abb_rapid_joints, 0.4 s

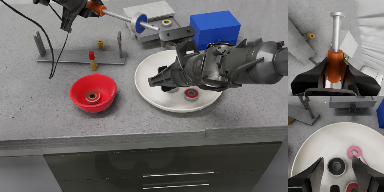R joints 32 85 -44 -52 11 62, 351 -113 47, 69 25 -68, 32 -95 -2, 55. L joints -18 111 -107 -21 47 -62, 501 68 148, 56 -43 -71, 56 -43 71, 24. Camera -133 -34 480, 69 -1 -72, -4 -100 -2
T_ROB_R: MoveAbsJ [31.7,84.9,-44.4,-51.8,11.1,61.7], vmax, fine, tool0;
T_ROB_R: g_MoveTo 55.2;
T_ROB_L: MoveAbsJ [-18.4,111.3,-106.6,-20.6,46.8,-62.2], vmax, fine, tool0;
T_ROB_L: g_MoveTo 23.9;

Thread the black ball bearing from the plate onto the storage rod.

T_ROB_R: MoveAbsJ [32.3,87.6,-44.5,-53.2,11.3,63.2], vmax, fine, tool0;
T_ROB_R: g_MoveTo 54.4;
T_ROB_L: g_MoveTo 0.0;
